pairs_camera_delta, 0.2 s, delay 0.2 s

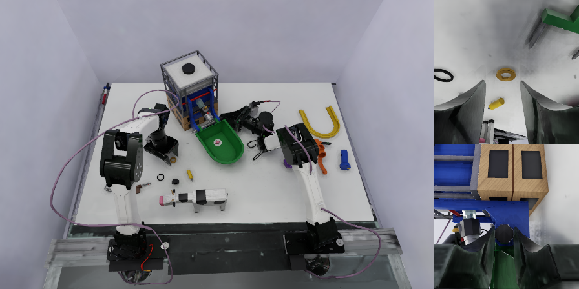R 32 -123 1152, -82 -50 27, -2 51 86, 22. L -190 55 1081, -1 54 84, 51 -72 47, 44. Camera 981, 2 -52 -86

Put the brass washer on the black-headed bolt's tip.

R: position x=+2 y=-1 z=+1 rotation rx=-0.1 ry=+0.1 rz=+0.1 grip=-22 | L: position x=+0 y=+2 z=+11 rotation rx=+1.2 ry=-0.9 rz=+0.0 grip=+1
